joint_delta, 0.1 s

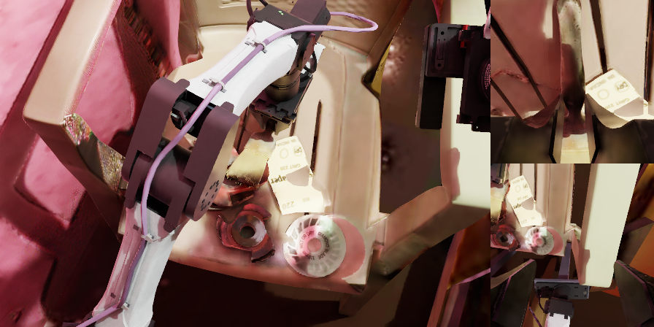R joints -11 86 110 -86 -6 -11, 279 -223 322, 48 2 -88, 2 -100 -1, 87. L joints -26 135 111 -59 0 -4, 400 -20 29, 10 -5 -99, -39 -92 1, 22. Camera 13 1 801, 37 3 -93, 7 -100 0

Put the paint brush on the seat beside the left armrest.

L502500494509497490478
